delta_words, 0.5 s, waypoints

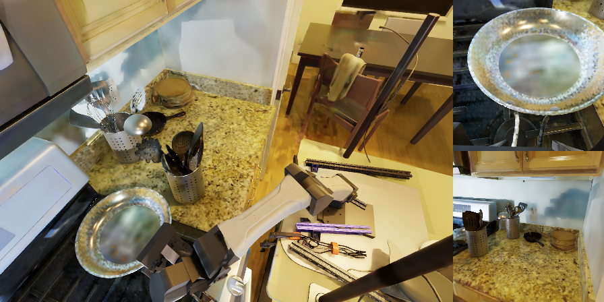R -157 644 162, -71 60 38, 48 1 88, 56. Camera 704, 0 75 67, 100 0 0

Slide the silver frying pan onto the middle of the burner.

R right 5 up 8 away 4 tipaway 1 close 1
